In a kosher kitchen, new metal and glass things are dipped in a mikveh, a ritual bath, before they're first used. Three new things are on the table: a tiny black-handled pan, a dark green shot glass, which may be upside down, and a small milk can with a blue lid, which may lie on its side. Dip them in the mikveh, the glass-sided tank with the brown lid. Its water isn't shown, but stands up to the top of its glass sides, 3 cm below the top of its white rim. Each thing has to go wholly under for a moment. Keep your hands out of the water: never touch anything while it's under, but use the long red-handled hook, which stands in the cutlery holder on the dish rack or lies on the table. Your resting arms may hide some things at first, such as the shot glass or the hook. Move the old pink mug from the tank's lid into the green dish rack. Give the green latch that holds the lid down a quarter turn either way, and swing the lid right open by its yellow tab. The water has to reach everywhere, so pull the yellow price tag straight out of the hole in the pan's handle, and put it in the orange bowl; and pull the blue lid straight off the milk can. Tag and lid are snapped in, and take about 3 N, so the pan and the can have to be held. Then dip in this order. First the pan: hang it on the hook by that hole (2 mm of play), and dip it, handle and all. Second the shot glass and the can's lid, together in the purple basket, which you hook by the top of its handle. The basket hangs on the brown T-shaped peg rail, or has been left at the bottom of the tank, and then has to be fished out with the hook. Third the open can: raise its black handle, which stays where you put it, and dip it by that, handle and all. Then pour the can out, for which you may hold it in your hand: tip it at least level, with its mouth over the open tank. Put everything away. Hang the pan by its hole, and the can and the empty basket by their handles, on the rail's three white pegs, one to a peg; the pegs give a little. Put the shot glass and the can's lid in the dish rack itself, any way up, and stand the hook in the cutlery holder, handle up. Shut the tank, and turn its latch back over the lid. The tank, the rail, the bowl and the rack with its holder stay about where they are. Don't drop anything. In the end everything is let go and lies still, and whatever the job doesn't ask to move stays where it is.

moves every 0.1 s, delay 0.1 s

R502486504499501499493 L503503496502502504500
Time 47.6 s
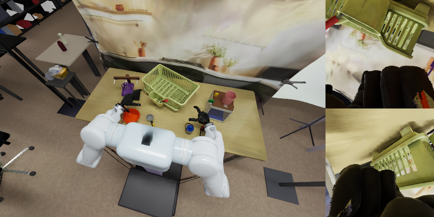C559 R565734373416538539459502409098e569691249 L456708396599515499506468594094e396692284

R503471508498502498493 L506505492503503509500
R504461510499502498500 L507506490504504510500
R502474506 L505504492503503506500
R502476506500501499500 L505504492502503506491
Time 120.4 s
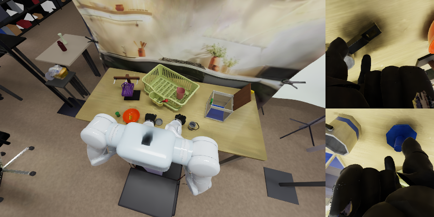C559 R532741362475594524431500427028e548699253 L479752367531595504486500599036e405697289

R495477506505492501500 L501508500500500500465
R493477508507491501500 L501502500500500500465e508501489
R493477509508491501500 L500501500500500500488e509501487
R492477509507490501500 L499502499500499500488
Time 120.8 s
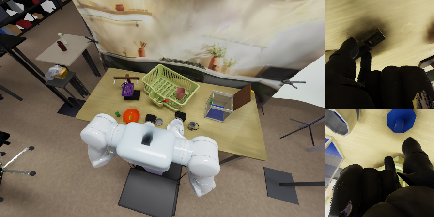C559 R530732365471591529440506421028e553698252 L480755367531595504486500599015e407697287

R492477509507490501505 L499501500500499501488
R493476510508490501505
R493476510507490501500
R494476510507490500500
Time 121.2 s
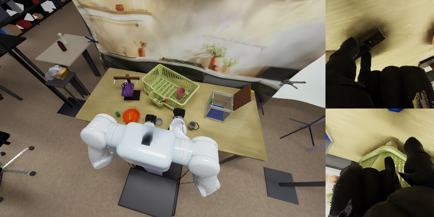C559 R526723368465588533452513413032e558696252 L480755367531595505485500599015e408697285

R494476511508490500500 Le505500492
R493477511508491501500 Le505500491
R494477510507491501500
R494477510507490500500
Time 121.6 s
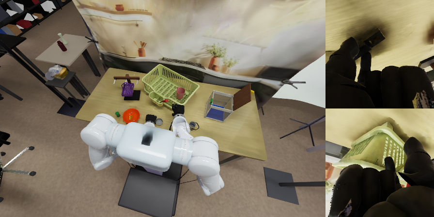C559 R523714372459584536465522409032e563695254 L480755366531595505485500599015e409698284

R495478510507491500505
R495480509507492501505e505499504
R495481508506492501500e504499504
R495483508506493501500
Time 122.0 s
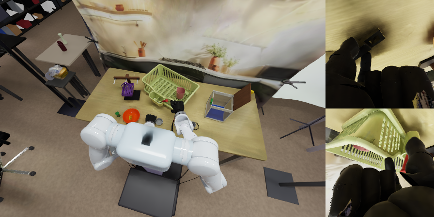C559 R520706376453580538477531408035e567694256 L480755367531595505485500599015e410698284

R494482509507492500500
R494483509506491500500 Le503499494
R498490506504495500500 Le503499494
R498493507504495500500
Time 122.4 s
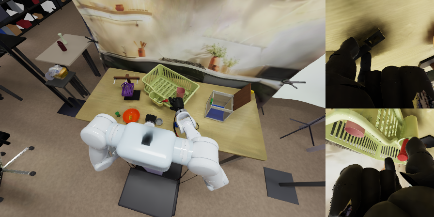C559 R517698379448575540488539409035e570694259 L480755366530595505485500599015e410698283

R495493507505493500500
R497492508505494500500
R497495506503495500500
R498496504502497500500
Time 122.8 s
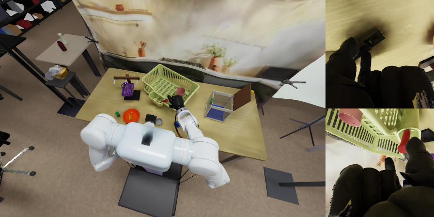C559 R515695382444573539496545411035e572694261 L480755366530595505485500599015e411698282

R497498504503496500500
R496499505504495501500
R497500506503495501500
R497500505503496500500
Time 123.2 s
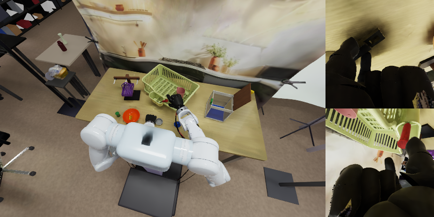C559 R513695383440570539500549413035e572693262 L480755366531595504485500599015e411698282

R499499503
hold
hold
hold
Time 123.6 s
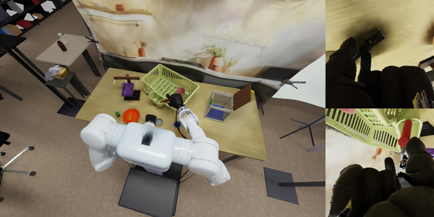C559 R513694385440569539502551414035e573693264 L480755366530595504485500599015e411698282

R493510505500498500500
R488518510501497500500
R490515508
R492512507500499501500
R493511507
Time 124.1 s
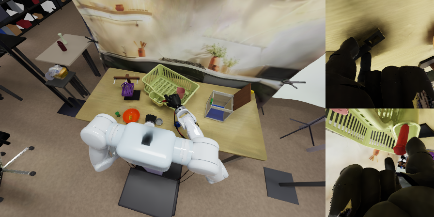C559 R510699387438569538505552414035e571695266 L480755366530595504485500599015e411698282

R495509505
R496507504
R496507505
R496507504
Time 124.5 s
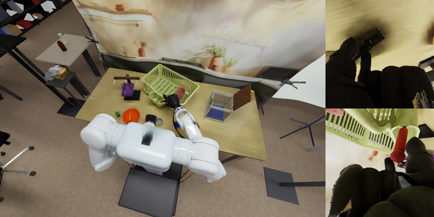C559 R508703389438569538505552415035e569696268 L480755366530595504485500599015e411698282

R498503502
R498503503
R498505504
R497506504
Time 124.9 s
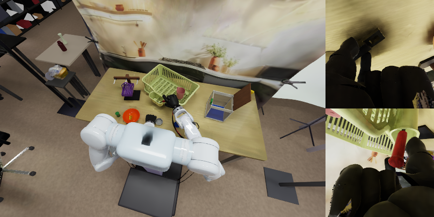C559 R506705391438569538505552415035e568696269 L480755366530595504485500599015e411698282

R497505503
R498502502501500500463
R499500501501500500463
R500500501500500500489
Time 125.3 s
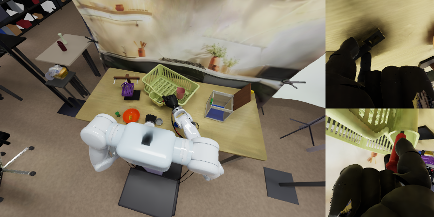C559 R506707391438569538505552415015e567697270 L480755366530595504485500599015e411698282

R500500501500500500489
R500500500500500500489
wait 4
R499493501496500498490
R498486502493500495490
R497479503493499494490
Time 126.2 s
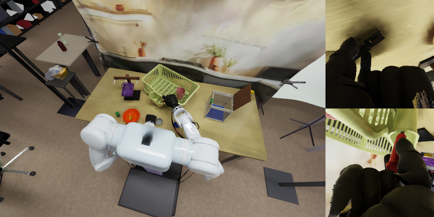C559 R506706392440572535506548412015e567697272 L480755366530595504485500599015e411698282

R495476503493499494490
R494472505494499494490
R492470507494499495490
R492469509494499495490
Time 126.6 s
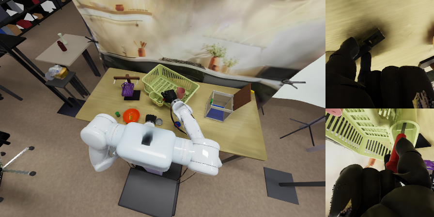C559 R504697393448582524511534407015e566696283 L480755366530595504485500599015e411698282

R491468509494499495490
R490465510494499494490
R489464511493499494490
R489460514492500493490
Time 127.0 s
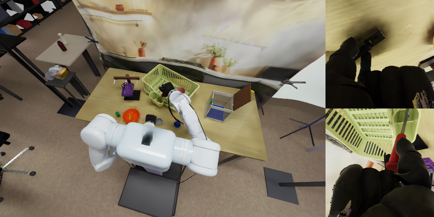C559 R501685397455588513514521403015e561692301 L480755366530595504485500599015e411698282

R488457516492500492490
R487454517493499493490
R488455516492499493490
R493472511495500496490
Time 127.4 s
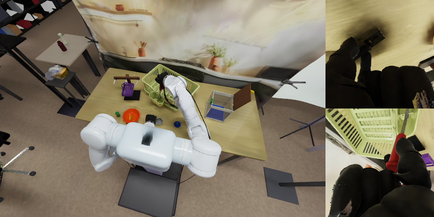C559 R496671401464593501516507401015e554684319 L480755366530595504485500599015e411698282

R498488505
hold
hold
hold
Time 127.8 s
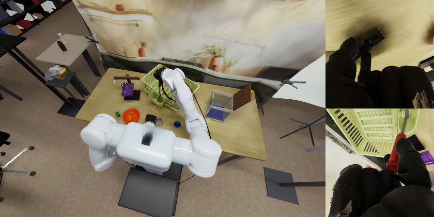C559 R495666403466594499516504401015e552678326 L480755366530595504485500599015e410697282

R508492489500493499490 L500486500
R515485478500485499490 L500473500500501500490
R520480477502484499490 L502470501503505499490
R521480477502484499490e537486498 L503476500505508500490
R520480477501484499490e543481498 L504482498506513501490
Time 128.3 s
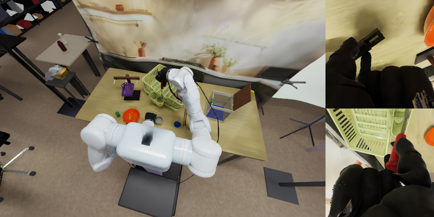C559 R500661394468594490537503407015e558677325 L480746367530595505490498599015e407696283

R523480478502484498490 L505485498508516502490
R520480477501484499490 L504488497508516502490
R521480477501484499490e536478494 L505489496508517502490
R520480477502484499490e541473492 L505489497509517502490
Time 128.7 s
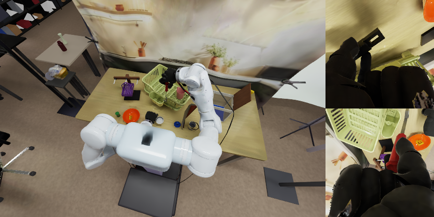C559 R507654383472594482559503420015e571671323 L482740366530595509512486598015e399693285

R522481478502485497490 L505489497508517502490
R519482477501484498490 L505489497508517502490
R520481478501484499490e530472489 L505488498509517502490
R520482478501484499490e533467486 L505488498509517502490
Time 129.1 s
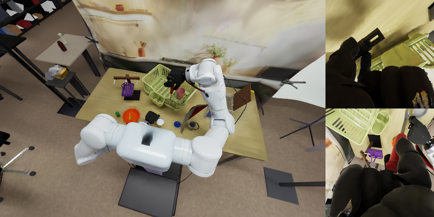C559 R515646372478595477578502438015e584662320 L484736365530594514537475590015e389688290

R521483478500485497490 L505488499509517502490
R512490488500492498490 L505488499509517502490
R505497500e512485492 L505487499508517502490e486488512
Re513485491 L505487499508517503490e488488512
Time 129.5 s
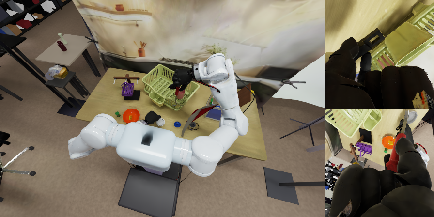C559 R521641365484595474587501451015e593652316 L486732364531593518559466574015e382682296

R502501501 L504487501509516502490
L504487501510516502490
L504487501510516502490
Re507491494 L504488501509517502490
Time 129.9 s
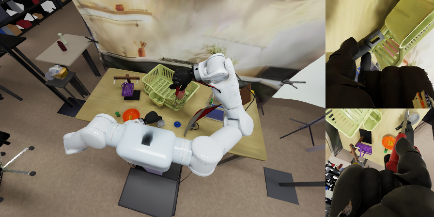C559 R521641365485595474587501451015e596649314 L489726363534591522577459549015e377677302

Re508489493 L504488502509517503490
L503488503510516503490
L504487502510516502490
L504488501509516502490
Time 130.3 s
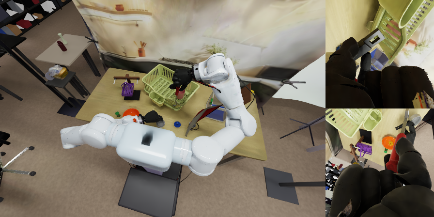C559 R521641365485595474587501451015e597647313 L491722363537590525587457526015e374673308

L504488502509517502490
L504488502509517502490
L504488502509516503490
Re504494496 L505488501509516503490
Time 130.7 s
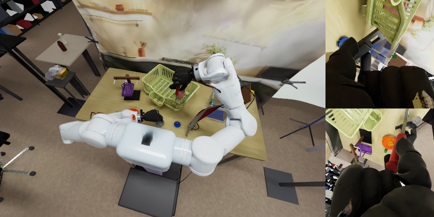C559 R521641365485595474587501451015e597646313 L493717362541587526591458498015e373670314

Re504494496 L505488501510516502490
L504488501510516502490
L504489501509517502490
L505488501509517502490
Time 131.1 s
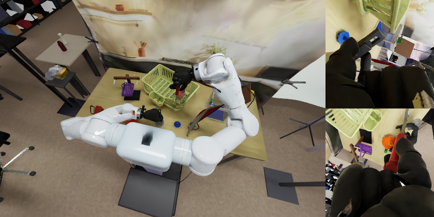C559 R521641365485595474587501451015e598645312 L495712361545585527587464466015e375669321

L506488502509516502490
L506487501509516501490
L506487501509516501490
L506487501509516502490
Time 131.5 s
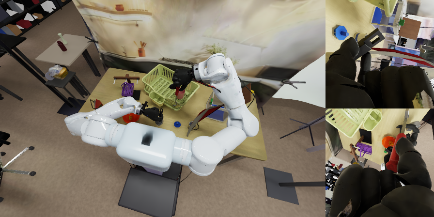C559 R521641365484595474587501451015e598645312 L497707361550583526577472442015e378670328

L506487501509516502490
L506487501509516502490
L507487501509517502490
L507487501509517502490
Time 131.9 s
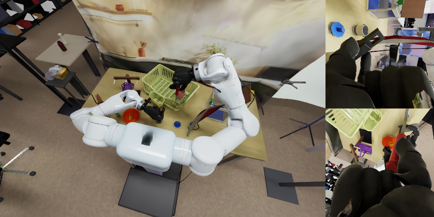C559 R521641365484595474587501451015e598645312 L499703360553582524563482424015e383670335

L507487501509516502490
L506487501509516501490
L507487501509516501490
L508485502507513501490
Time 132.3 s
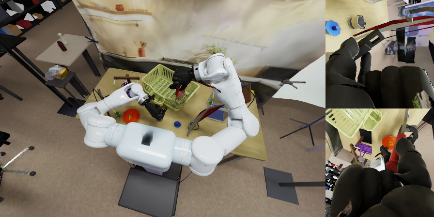C559 R521641365484595474587501451015e598645312 L501698360556580521542494410015e390669344

L510482502505510501490e513481525
L511481504503505501490e509478522
L510483505502502501490
L509485503
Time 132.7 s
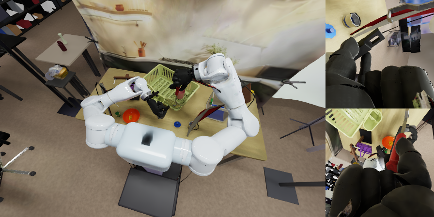C559 R521641365484595474587501451015e598645312 L505692361557580519531500405015e395664352

L505491501
L504493501e499484508
L505492502e499481510
L503493504
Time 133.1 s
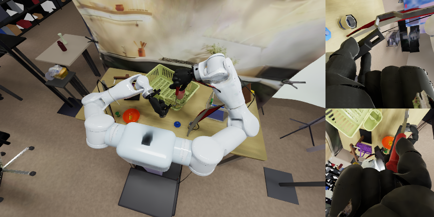C559 R521641365484595474587501451015e598645312 L508687361557580519531500405015e397661355

L503494502
L504493501
L504493501e501488506
L504493502e500485507
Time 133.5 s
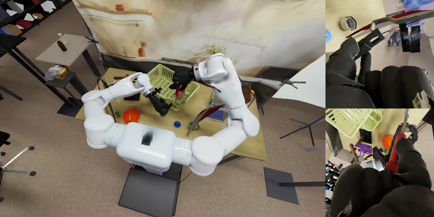C559 R521641365484595474587501451015e598645312 L510684362558580518531500405015e398658357

L501497502
hold
hold
hold
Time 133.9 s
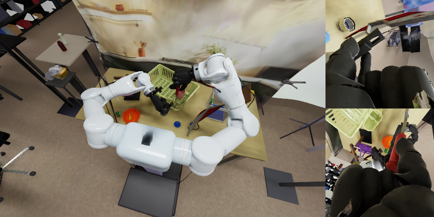C559 R521641365484595474587501451015e598645312 L510684362557580519531500405015e398655359

hold
L502502500
L504504499501500500490
L503503499
L503503498
L505505498501500500490e501493503
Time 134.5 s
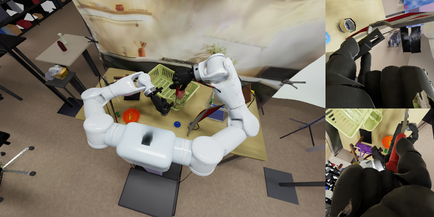C559 R521641365484595474587501451015e598645312 L511685362557580520531501405015e398655359

L504504498e500490503
hold
hold
hold
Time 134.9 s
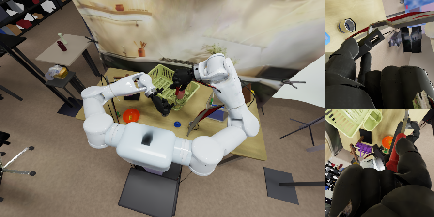C559 R521641365484595474587501451015e598645312 L512686362557580520531502405015e399653360

hold
L501501500
L501501500500499499490
L503503500
L503505500
L504506500e503496503
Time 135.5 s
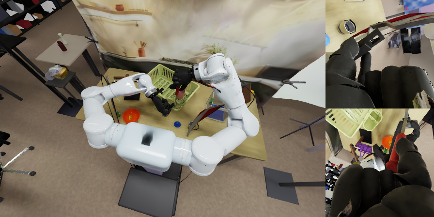C559 R521641365484595474587501451015e598645312 L513686362558579521532502405015e399653360

L505507501e504495504
L505506502502500497490
L506505502503500493490
L505506501503500489490
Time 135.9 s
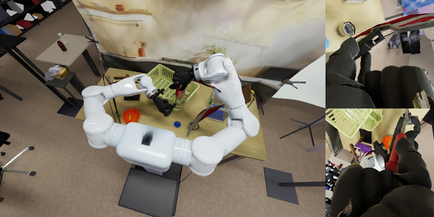C559 R521641365484595474587501451015e598645312 L515688363561576523532503405015e399653360

L505505501504500486490
L505505501504500485490
L505504501504500485490
L505505502505499485490
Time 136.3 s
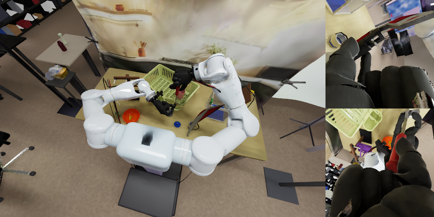C559 R521641365484595474587501451015e598645312 L518690363577558527532502405015e397658357

L505505502505499485490
L502504501502500492490
L500502501
hold
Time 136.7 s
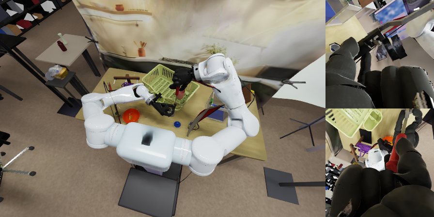C559 R521641365484595474587501451015e598645312 L519691364584546530533502406015e396661354

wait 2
L502502501501500495490
L504505500502501490490
L502506500501500494490
L501503500
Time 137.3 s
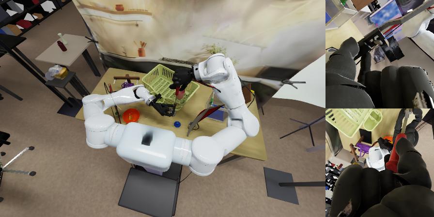C559 R521641365484595474587501451015e598645312 L520692364587538530532501405015e396663353

L500501500500500499514
L500501500500500500508
hold
hold
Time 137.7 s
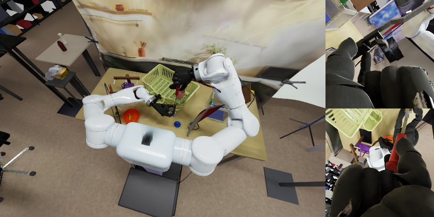C559 R521641365484595474587501451015e598645312 L520692364588538530532501405019e396663353

hold
hold
L500500500500500500520
L500500500500500500520
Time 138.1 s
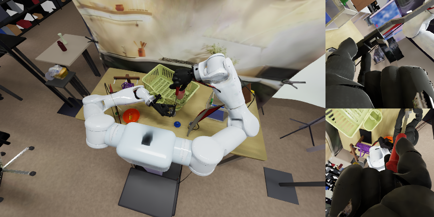C559 R521641365484595474587501451015e598645312 L520692364587538530533501405023e396663353

L500500500500500500510
hold
hold
hold
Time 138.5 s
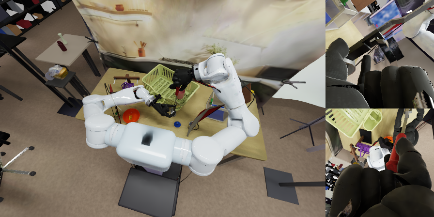C559 R521641365484595474587501451015e598645312 L520692364587538530533501405036e396663353

hold
L492496497
L484493494
L488495496
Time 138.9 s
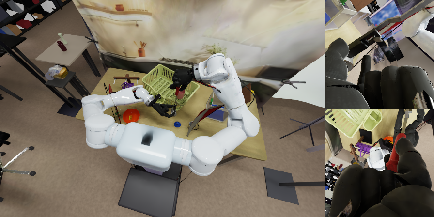C559 R521641365484595474587501451015e598645312 L518691363588538530532501405036e394663353

L489496496
L488495495
L487496496
L493498497
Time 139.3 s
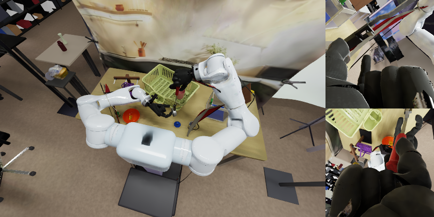C559 R521641365484595474587501451015e598645312 L513689362587538530533501405036e389660350

L494498498
L493498497
L492498497
L493498497
